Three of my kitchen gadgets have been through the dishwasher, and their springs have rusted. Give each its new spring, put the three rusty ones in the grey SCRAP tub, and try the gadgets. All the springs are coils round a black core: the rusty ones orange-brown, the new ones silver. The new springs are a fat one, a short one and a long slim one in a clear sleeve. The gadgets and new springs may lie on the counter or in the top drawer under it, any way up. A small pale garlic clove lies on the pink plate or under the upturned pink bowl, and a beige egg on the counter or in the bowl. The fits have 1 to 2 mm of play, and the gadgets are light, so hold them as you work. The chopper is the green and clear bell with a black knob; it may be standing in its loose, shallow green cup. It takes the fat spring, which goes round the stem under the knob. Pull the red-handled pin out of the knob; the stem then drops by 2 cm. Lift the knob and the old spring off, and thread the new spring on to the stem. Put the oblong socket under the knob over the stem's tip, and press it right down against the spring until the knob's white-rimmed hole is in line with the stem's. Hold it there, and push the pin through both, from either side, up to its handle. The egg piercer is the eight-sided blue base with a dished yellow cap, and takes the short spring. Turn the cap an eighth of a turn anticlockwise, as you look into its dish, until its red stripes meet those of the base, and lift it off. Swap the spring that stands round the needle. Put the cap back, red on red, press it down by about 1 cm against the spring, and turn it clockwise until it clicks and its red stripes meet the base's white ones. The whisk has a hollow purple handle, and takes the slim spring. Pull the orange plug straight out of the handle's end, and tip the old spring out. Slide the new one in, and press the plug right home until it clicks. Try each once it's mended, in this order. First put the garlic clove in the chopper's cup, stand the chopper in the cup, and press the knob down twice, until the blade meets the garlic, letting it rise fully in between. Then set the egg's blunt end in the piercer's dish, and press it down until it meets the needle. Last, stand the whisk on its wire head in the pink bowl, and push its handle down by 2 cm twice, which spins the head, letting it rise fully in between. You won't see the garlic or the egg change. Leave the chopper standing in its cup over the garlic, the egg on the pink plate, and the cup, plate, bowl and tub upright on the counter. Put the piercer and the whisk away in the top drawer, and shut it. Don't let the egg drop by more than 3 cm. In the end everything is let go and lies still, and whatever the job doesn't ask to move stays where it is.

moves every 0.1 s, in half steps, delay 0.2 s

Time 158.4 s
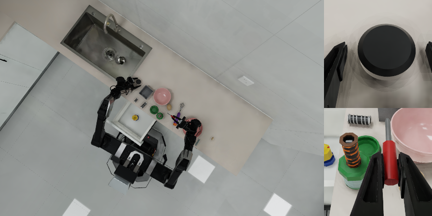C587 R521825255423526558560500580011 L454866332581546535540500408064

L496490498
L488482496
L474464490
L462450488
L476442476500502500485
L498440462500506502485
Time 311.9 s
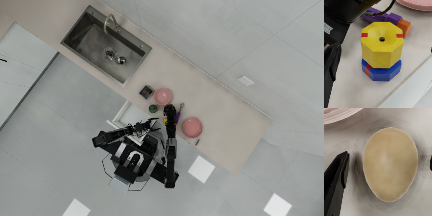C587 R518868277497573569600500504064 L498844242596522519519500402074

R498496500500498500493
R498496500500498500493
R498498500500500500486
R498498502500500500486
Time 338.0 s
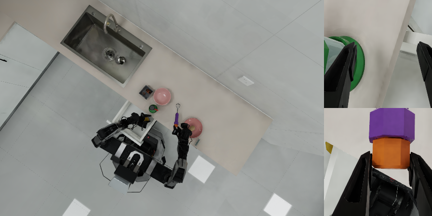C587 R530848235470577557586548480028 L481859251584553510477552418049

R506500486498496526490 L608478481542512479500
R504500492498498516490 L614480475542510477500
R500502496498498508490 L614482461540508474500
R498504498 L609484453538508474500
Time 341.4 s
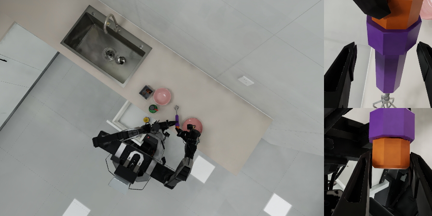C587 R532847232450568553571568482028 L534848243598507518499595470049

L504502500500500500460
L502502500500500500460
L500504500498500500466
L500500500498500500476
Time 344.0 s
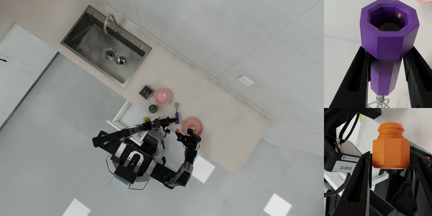C587 R532844223450568554572567482028 L536852249598508518498595469025

L500494500
L500494498
L500494498
L500494498
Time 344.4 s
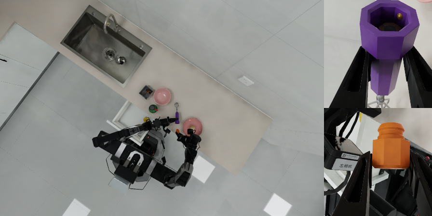C587 R532844223450568554572567482028 L536851249598508518498595469025

L500494498
L500494500
L500494500
L500496500
L500496500
L500496498
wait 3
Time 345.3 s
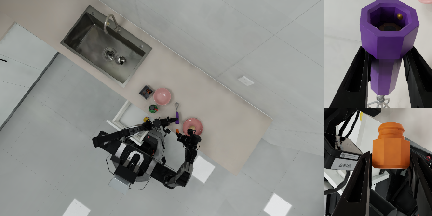C587 R532844223450568554572568482028 L536851249598507518499595469025

hold
R520502498500504494490 L500476506
R540504494502508486490 L498456510502500502490
R582508487504518472490 L492412524504498504490
R612510483506524462490 L488376534504496504490
R628510480507528458490 L475360546506494504490
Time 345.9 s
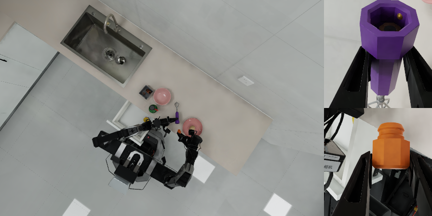C587 R537845222456571556575563480028 L535847250598510518496595469025

R628510478505528456490 L465364552508494506490
R620520465503528458490 L447394565510492514490
R615530457500528460490 L433416577510490516490
R607542443496528462490 L419448591510490520490
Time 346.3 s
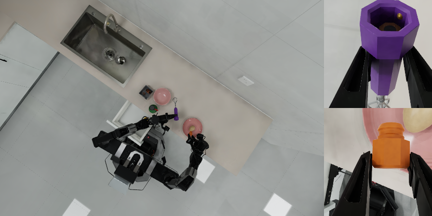C587 R562848218489577563586539467028 L530824258597515521491596474025

R601548435496528464490 L411472599510490522490
R597552431494530466490 L405494605508490524490
R597554431494530466490 L405502603506490524490
R573556449496522474490 L403514599504490524490
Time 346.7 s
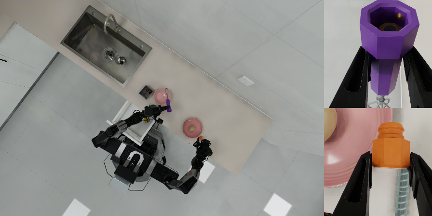C587 R583855207523575561585515450028 L515815275592527528478595480025

R550564461496516484490 L403522597504490522490
R524554480496508492490 L405536593502492522490
R508546490 L405546589502492522490
R500528498 L409564579500492520490
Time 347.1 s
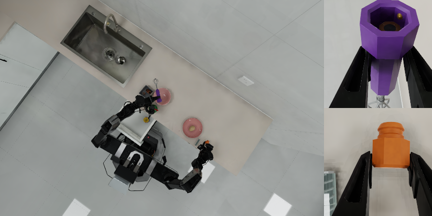C587 R597865197544571555579499438028 L494819295584542534462591482025

R500516500 L415582569496494518490
R502506500 L419602557494496518490
L423610553496496516490
R502502500500502500523 L434610539498496514490
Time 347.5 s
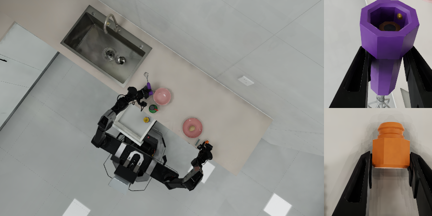C587 R597869197544571555579499438028 L479829308578550537453587482025

R502500502500502500523 L444604529500496512490
R502500502500500500519 L464570514508498510490
L482538506516498508490
R500490498 L496512502522500508490
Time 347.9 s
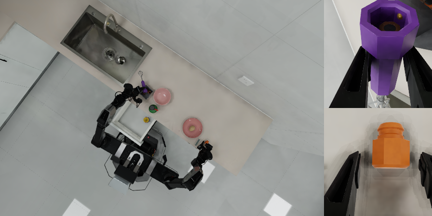C587 R597869197544571555579499438047 L467849315573557539446582482025

R498478494 L502506496524500508490
R492452490 L504504494522500512490
R488432488 L502504492518500516490
R462436490506502492486 L502504494514498520490
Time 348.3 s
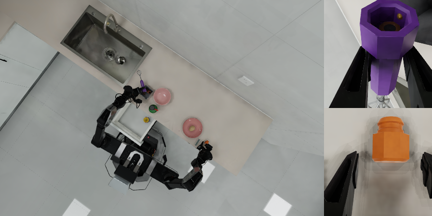C587 R595867195543573554578499438049 L465852316568554549440580496025

R438452493510502490486 L504500496514496522490
R410482499510498494492 L504500496514496522490
R404494501510498494500 L506500494514496522490
R428500501506498496500 L504502494512494522490
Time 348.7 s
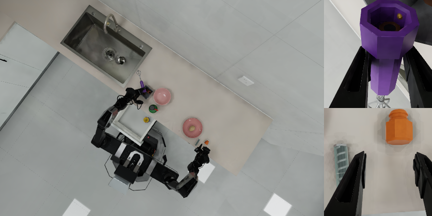C587 R587858193546568556577499437037 L465853316559558556429571501025

R452502503504496496500 L506502494510494522490
R480498504 L506502494512494522490
R490502502 L506504494514494522490
L506508492516496516490
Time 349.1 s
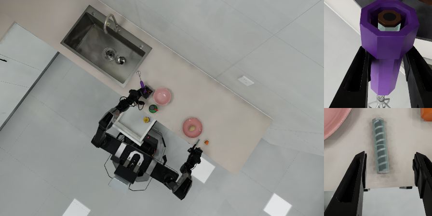C587 R575858193548565560578500438036 L464853316546561565419558503025

L506508492520500512490
L500506496518500508490
L500500500514500506490
L498488510508500504490
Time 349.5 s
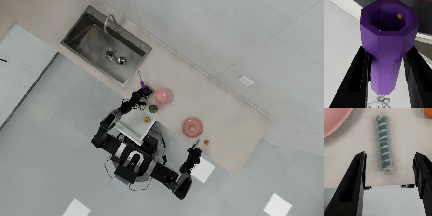C587 R575858193548564560578500438036 L465852316539555574413549509025

L496482514
L496474520
L492472524
L494478520
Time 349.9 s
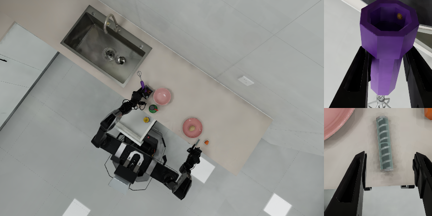C587 R575858193548564560578500438036 L465850317538553576412547511025

L494486514
L498496506
hold
hold
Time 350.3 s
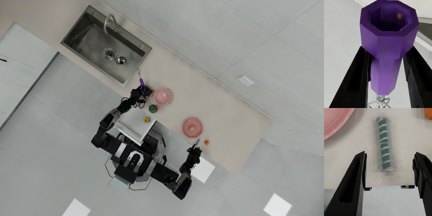C587 R575858194548564560578500438036 L464846321538552576412547511025

L498504500
L498504500
hold
L498504500
hold
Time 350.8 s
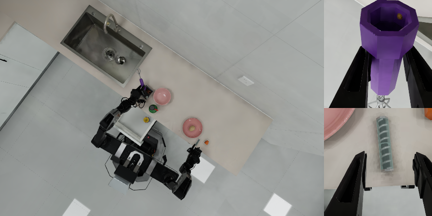C587 R575858194548564560578500438036 L464846321537553576412547511025

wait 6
R502510504500496500500
R504522508500490500500
R508546512498488502500
R512560512496490502500
R508548506496494504500
R506538502
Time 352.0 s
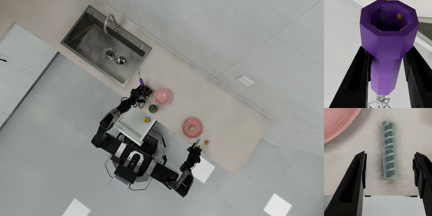C587 R576862196545563564582499443036 L464846321537553576412547511025

R508530506
R506524504
R502520500
R502506498
